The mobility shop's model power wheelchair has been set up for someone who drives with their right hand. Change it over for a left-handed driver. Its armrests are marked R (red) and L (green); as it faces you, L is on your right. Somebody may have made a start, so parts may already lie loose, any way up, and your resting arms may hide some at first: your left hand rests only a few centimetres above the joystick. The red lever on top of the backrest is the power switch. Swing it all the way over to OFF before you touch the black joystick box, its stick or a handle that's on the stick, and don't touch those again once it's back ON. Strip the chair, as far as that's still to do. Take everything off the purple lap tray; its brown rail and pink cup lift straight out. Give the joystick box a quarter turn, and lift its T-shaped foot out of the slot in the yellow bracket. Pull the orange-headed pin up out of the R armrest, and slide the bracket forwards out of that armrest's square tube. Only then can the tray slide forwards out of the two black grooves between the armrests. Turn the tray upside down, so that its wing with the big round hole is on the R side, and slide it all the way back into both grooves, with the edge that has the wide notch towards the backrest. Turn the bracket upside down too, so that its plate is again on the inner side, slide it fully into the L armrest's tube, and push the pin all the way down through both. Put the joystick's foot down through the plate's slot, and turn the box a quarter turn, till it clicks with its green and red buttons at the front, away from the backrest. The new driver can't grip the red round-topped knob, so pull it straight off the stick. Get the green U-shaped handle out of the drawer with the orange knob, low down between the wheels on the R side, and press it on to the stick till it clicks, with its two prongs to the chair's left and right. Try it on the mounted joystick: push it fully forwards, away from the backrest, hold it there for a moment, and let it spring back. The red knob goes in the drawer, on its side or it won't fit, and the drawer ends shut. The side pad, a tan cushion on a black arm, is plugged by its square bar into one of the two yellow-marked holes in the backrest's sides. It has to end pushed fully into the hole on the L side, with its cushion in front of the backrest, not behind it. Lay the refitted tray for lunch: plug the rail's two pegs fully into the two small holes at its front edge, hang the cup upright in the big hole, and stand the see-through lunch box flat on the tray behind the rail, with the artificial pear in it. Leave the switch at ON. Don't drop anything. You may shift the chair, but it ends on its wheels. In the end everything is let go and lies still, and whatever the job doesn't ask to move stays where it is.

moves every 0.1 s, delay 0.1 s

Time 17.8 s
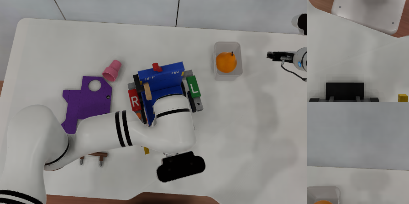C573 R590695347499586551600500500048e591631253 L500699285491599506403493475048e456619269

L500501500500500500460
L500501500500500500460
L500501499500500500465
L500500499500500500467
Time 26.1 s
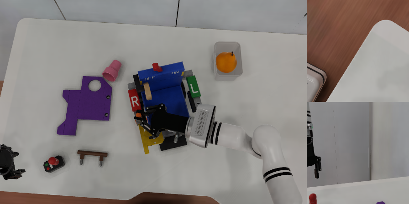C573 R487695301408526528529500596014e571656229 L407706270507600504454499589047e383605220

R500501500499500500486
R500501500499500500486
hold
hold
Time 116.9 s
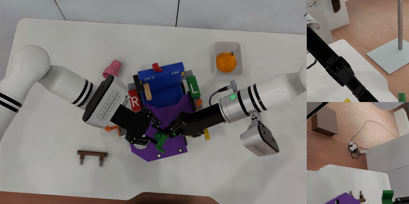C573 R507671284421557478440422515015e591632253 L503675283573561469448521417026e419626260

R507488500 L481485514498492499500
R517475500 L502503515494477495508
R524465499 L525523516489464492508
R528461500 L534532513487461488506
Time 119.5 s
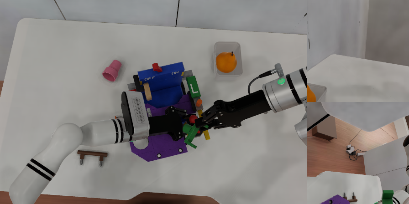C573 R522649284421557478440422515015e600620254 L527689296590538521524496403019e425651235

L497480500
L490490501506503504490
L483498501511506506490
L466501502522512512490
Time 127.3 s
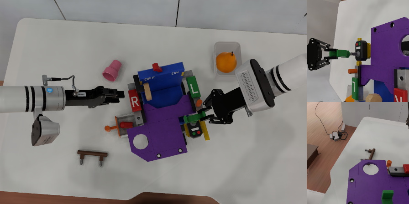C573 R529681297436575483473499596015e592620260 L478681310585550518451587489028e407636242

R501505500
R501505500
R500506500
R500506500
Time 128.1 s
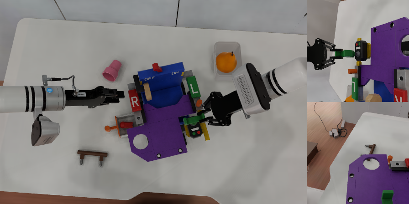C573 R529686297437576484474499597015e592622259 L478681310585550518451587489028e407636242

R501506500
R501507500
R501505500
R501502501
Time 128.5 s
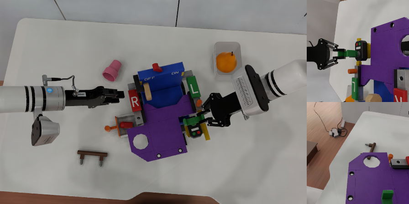C573 R529688297437576484474499597015e591623259 L478681310585550518451587489028e407636242

R501502501
R501502500
R501502500
R501502500
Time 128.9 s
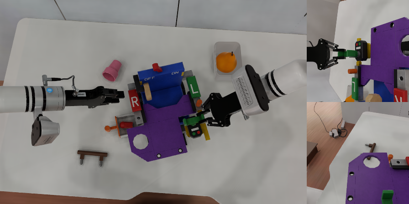C573 R529688297437576484474499597015e591623259 L478681310585550518451587489028e407636242

R501502500
R501502500
R502502497510499503490
R502501493520498506490
R505503491522500507490
R505504492521500507490
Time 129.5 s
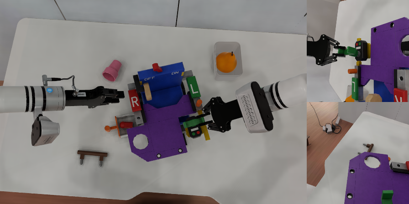C573 R529687295433575496471479593016e599628249 L478681310585550518451587489028e407636242

R505505493518500507490
R504505494516501506490
R503503497508502503490
R502503499
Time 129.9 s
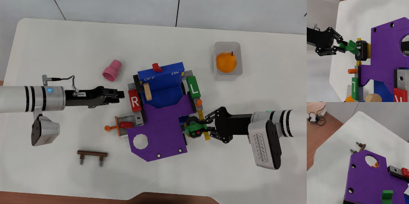C573 R530688292428567514473454584015e606636232 L478681310585550518451587489028e407636242

R500502499
R500502499
R501502499
R501502499
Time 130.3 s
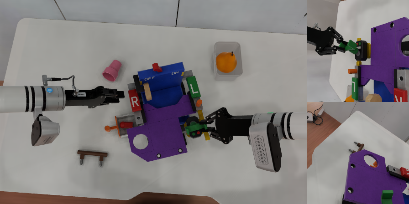C573 R530688292427567515474453584015e606636230 L478681310585550518451587489028e407636242

R500502499
R500502499
R501502499
R501502499
R500502499
R500502499
R501502499
R501502499
R500502499
R500502499
R501502499
R500502499
R500502499
R501502499
R501502499
R500502499
R500502499500500499540 L497505498495497500500
R500502499500500499540 L494509496489494501500
R500501499500499500533 L488521491477487502500
R500500499500500500514 L482529489468482502500
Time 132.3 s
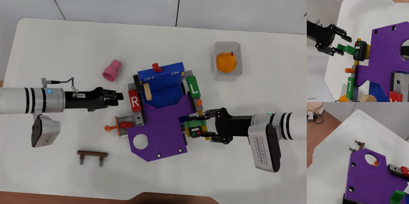C573 R530689292428568515473453584047e606636230 L476684308583553517453584473028e407636241

R503497498 L478536486464478502500
R507493498 L477537486462475503500
R516486497 L477537486464474504500
R523481496 L478535487466474505500
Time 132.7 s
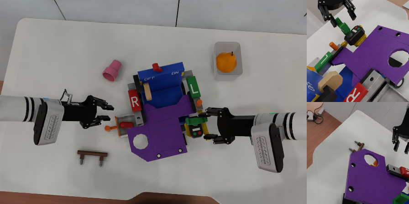C573 R532687292428567515474453584055e607634231 L468698302576564512469551420028e405635241

R529485508487508494500 L479533488469475505500
R532490520476517488500 L480531489472475505500
R526491530477519485500 L491530493480481504500
R522496530477520484500 L501529495487487503500
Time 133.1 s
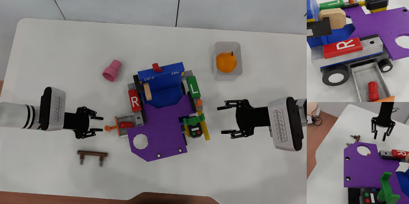C573 R544682296437577509487478597055e609625238 L460712298567574508502509400028e406635241

R514497522484514489500 L512525499493494501500
R507495515492508493500 L517522502
R504499505496504496500 L516517502
R501498502 L512513500
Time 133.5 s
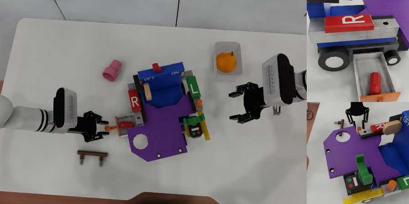C573 R549682304449586503504499600055e605616251 L464722297565576507510500401028e411638243

L506507501
L502503500
L500501501500500501471
L500500500500500501471
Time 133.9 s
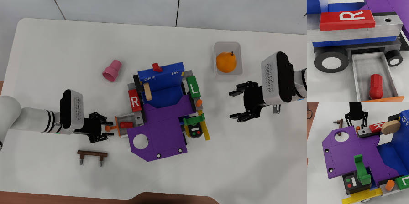C573 R549681304450586503504499600055e604616252 L466724297564576506510500401023e413639244

L501500500500500500483
L500500500500500500484
L500500500500500500484
hold
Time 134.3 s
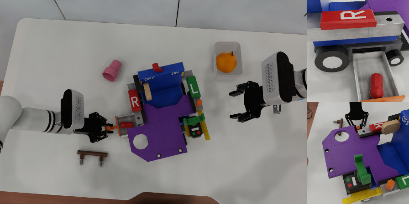C573 R549681304450587503504500600055e604616252 L466724297564576507510500401017e413639244

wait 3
L504499501
L508499502
L519500505
L528500507
L533499508
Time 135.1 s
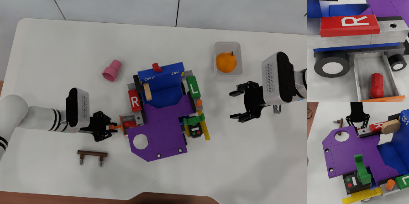C573 R549681304450587502504500600055e604616252 L471724299564577506511499401017e415640245

L534499508
L533499508
L532499508
L524499506
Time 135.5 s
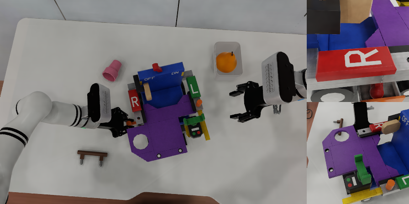C573 R549681304450587502504500600055e604616252 L484724302564577507511499401017e421641248

L517499503
L508499501
L504499500
L502499500
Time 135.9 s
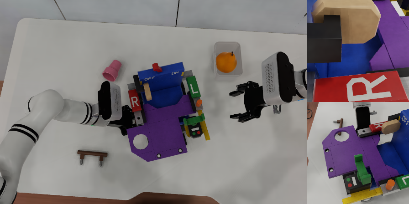C573 R549681304450587502504500600055e604616252 L489724303564577507511500401017e424641250

L502499500
L502499500
L502499500
L502499500
hold
L501499500500501499514
L501500500500500499513
L501500500500499500511
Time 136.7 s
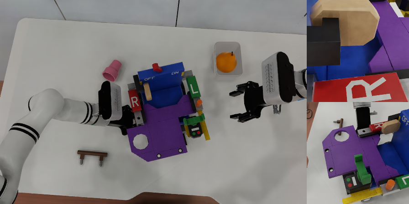C573 R549681304450587502504500600055e604616252 L490724303564576506510500400022e424641251

hold
L497502500
L496502500
L497502500
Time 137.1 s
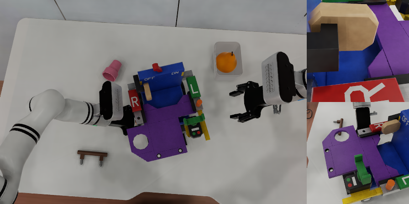C573 R549681304450587502504500600055e604616252 L490724303565576506510500401029e424641250

L494498500
L490494500
L481486499
L476479498
L469472503501499503530
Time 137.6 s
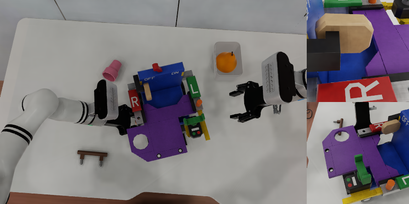C573 R549681304450587502504500600055e604616252 L487719302565576506510500401029e420640249

L466467508501498504530
L463463516502496505519
L464462521502495507500
L479458525503495508500
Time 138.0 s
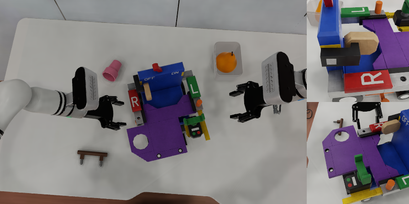C573 R549681304450587502504500600055e604616252 L475705306561579509514501401058e410633249

L495454526504495508500
L513456524504496508500
L524460522503496508500
L528479517503498506500
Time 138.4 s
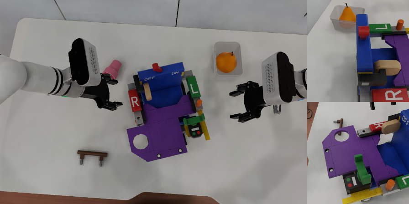C573 R549681304450587502504500600055e604616252 L476687316551584517522506403058e409623256

L524496515503499504500
L518513510
L514520509
L508520505
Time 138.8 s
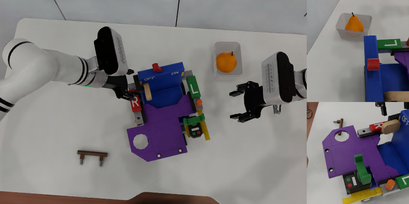C573 R549681304450587502504500600055e604616252 L486685320548586520523510403059e416620262

L506514503
L502507503
L499503502
L498501502500499500460
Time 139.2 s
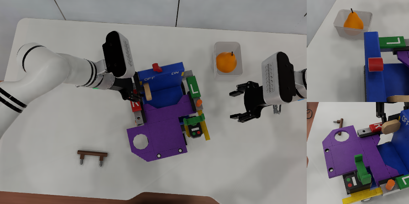C573 R549681304450587502504500600055e604616252 L489691321548586519523509403059e419622263

L498501501500499500460
L499501500500499500460
L499501499500500501460
L499501499500500501460
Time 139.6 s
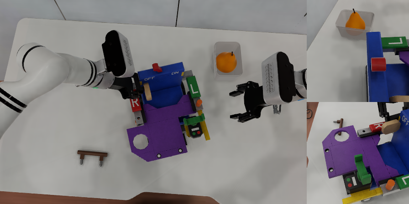C573 R549681304450587502504500600055e604616252 L488691322547586520524510403046e419622263

hold
hold
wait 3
L495501499
L491501498
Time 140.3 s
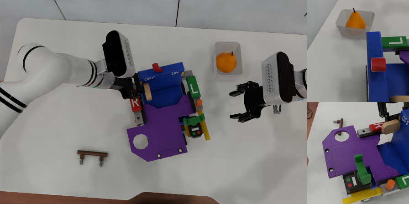C573 R549681304450587502504500600055e604616252 L488691322547586520524510403046e419622262

L484502496499499502490
L480505497498497503490
L480512498498495503490
L484516498498495504490
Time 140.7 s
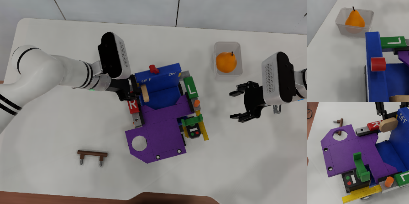C573 R549681304450587502504500600055e604616252 L486691321548586520525509404046e417623261

L482511494500499506490
L479506491502503507490
L478501489500503506490
L480501492498499504490
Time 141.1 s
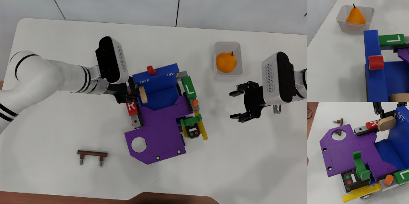C573 R549681304450587502504500600055e604616252 L484691319545586522525511404047e415623260

L484503496498495502490
L487503498500495502490
L489503497502499504490
L490503498501501503490
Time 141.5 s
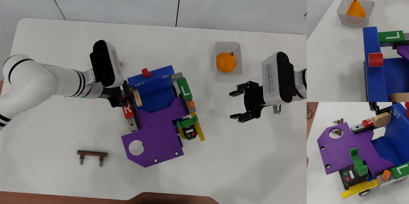C573 R549681304450587502504500600055e604616252 L480691317543588522527511404047e412623258

L492503499
L492503500
L493503500
L493503500
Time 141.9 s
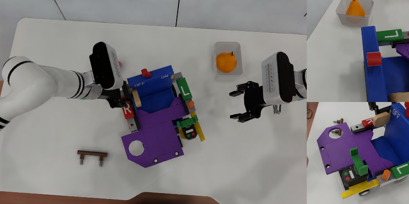C573 R549681304450587502504500600055e604616252 L480691316543587523526512404047e411623257

L492503500
L492503500
L493503500
L485502497
L479502495
L477503495
L482503498
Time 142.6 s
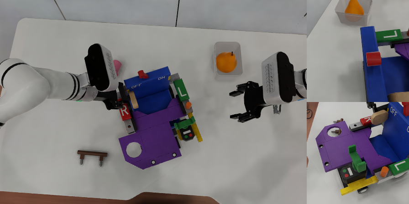C573 R549681304450587502504500600055e604616252 L477691315543587522526512404047e409623256

L484503499
L483504498499500502490
L483505498
L483510498498500503490
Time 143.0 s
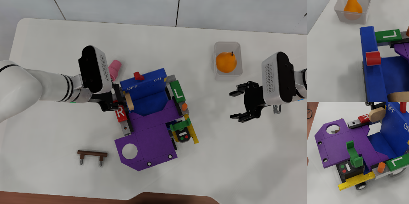C573 R549681304450587502504500600055e604616252 L475691314544587522525511404047e407623254

L483510497498500503490
L481505495499499503490
L480501492499499504490
L482502494499499504490
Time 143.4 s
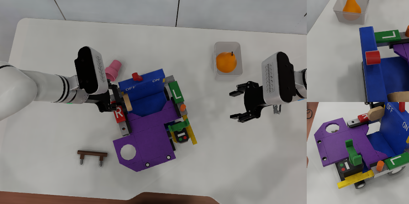C573 R549681304450587502504500600055e604616252 L473691313545587521525511404047e406623253

L488502498499499503490
L491502500
L491503500
L492503501
L492502501
L492502500
L492503500
L485502498
L479502496
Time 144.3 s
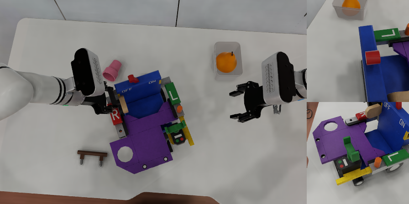C573 R549681304450587502504500600055e604616252 L471691312544588521525511404047e405622252

L477503496499498503490
L482503499498496502490
L483503499498496502490
L485500499500497502490
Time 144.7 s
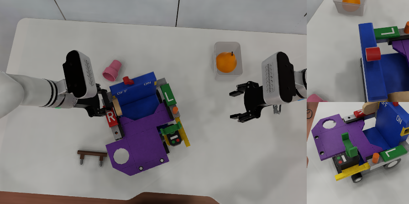C573 R549681304450587502504500600055e604616252 L467691310543588520526509404047e403622250

L487497498501499502490
L489496498502500502490
L493495499
L494495500502500502490
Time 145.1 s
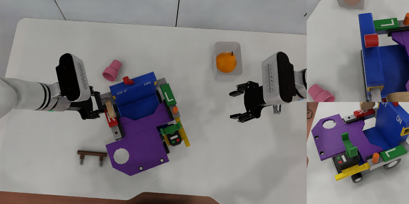C573 R549681304450587502504500600055e604616252 L462691308540589521527510404047e400621248

L495496501
L496497503
L497498503
L498499503
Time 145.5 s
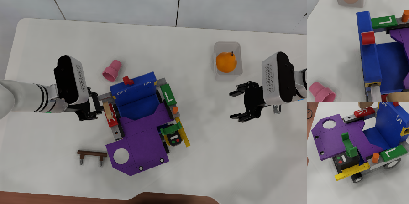C573 R549681304450587502504500600055e604616252 L461690308539590521526512404047e399620247

L499499503
L499498504
L499498504
L499498503
L499499503
L499499504
L499499504
L499499503
L499498503
L499498503
L499499503
L499499504
L499498504
L499498503
L499498503
L499499503
L499499503
L499499503
L499499504
L499499504
L499499503
L499498503
L499498503
R495497499501501504472 L501494497499495495490
R490494497502502509472 L503490491498491489490
R480489494504504518482 L505482479493483478490
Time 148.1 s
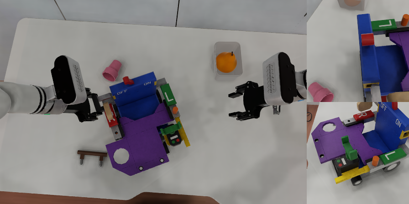C573 R548680304447584504505498600039e605618249 L461689306542588522530509405047e398621244

R471484491506506525500 L507475468488476469490
R467482489507507529500 L515475468482475465490
R466481489507508530500 L524476472478476463490
R465480488506508531500 L539480487477480464490
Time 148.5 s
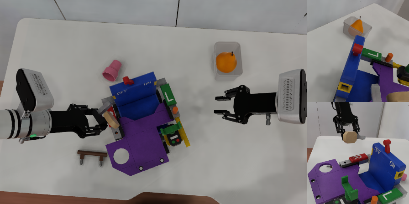C573 R536672301421559517514490599029e608630236 L467679293570568522553470421047e393628227

R465479488506507532500 L547486498476483466490
R465479490506507531500 L553491507478488469490
R466479491505507530500 L554495511480492473490e536533512
R476485494503505522500 L553495514481494476490
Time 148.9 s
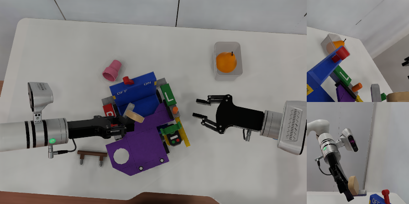C573 R522663297406518530528487595029e599646221 L487674291590538520543424451047e402640223

R484490495502503514500 L552494513481496477490
R493494498501502507500 L538496510486497484490
R497498499 L525497506491499490490
L510499505496499495490
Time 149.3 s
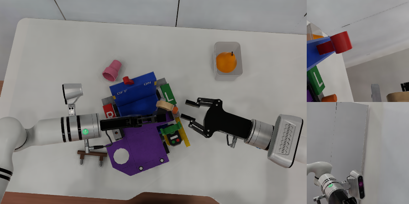C573 R516660296406501534534489594029e590653216 L505672294597518518522406473047e414648229

L502500503
L499501503
L499501503
L499500503
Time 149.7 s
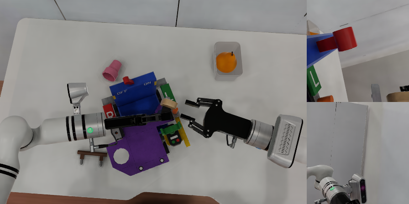C573 R516660296406501534534490594029e590653216 L507672294597515517519405475047e416649230

L498500503
L498500503
L498500503
L498500503
L498500503
L499501502
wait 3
R491499504500499499500
R482498508501499498500
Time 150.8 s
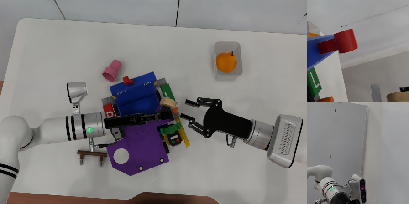C573 R516660296406501534534490594029e589653216 L506672295597515518519405475047e416649230

R477498507
R478500506
R483500505
R487499503
